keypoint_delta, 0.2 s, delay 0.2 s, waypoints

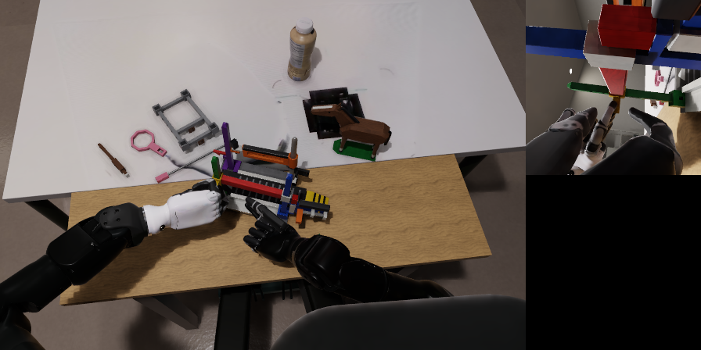R -30 759 314, -69 -14 71, -6 99 14, 33, tips -1 89 172, -2 142 179, -14 100 120, -32 100 120, -50 102 118. L -99 753 347, 25 49 84, 96 -5 -26, 10, tips -1 105 161, -4 136 172, 7 102 116, 26 106 115, 44 111 111. Camera 872, 0 90 45, 100 0 0

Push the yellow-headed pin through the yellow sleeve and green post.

R499501500501493499500505500t500501500i500499500r500500500 L500499500519497495481499505t500500500i500502501
